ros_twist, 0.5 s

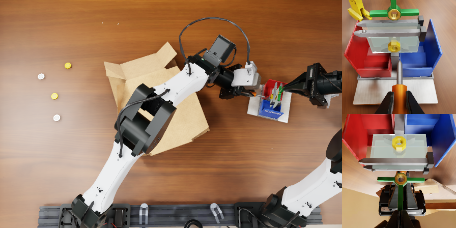R 343 -305 134, 17 68 -72, -97 26 1, 4. L 362 -217 58, -23 -83 -51, -96 27 -1, 13. Camera 29 37 896, 30 -1 -95, -1 -100 0

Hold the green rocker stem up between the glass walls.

right_twist: {linear: {x: 0.001, y: -0.001, z: -0.009}, angular: {x: 0.00, y: 0.00, z: 0.00}}
right_gripper: {position: 0.000}
left_twist: {linear: {x: -0.001, y: -0.007, z: 0.000}, angular: {x: 0.00, y: 0.00, z: 0.00}}
left_gripper: {position: 0.000}
